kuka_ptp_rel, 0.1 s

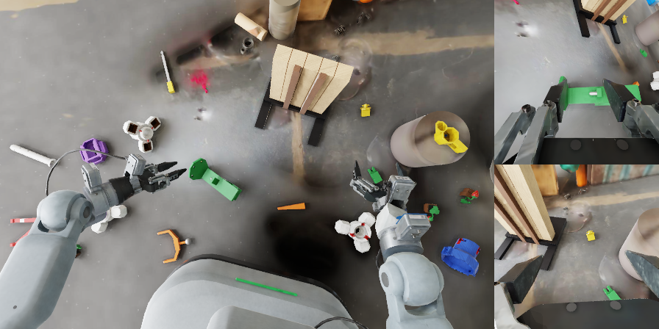R joints -91 67 21 114 20 -27 7, 411 -203 220, 78 13 -61, 17 -99 0, 101. L joints 101 -51 -42 -90 -41 23 44, 282 313 153, 52 -59 -62, -28 -80 53, 46. Camera 289 69 967, 5 7 -100, 23 -97 -5

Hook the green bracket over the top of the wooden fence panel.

L: PTP_REL {A1 -0.98, A2 0.53, A3 0.93, A4 2.15, A5 -0.06, A6 -0.45, A7 2.14}
L: GRIP(45.1)
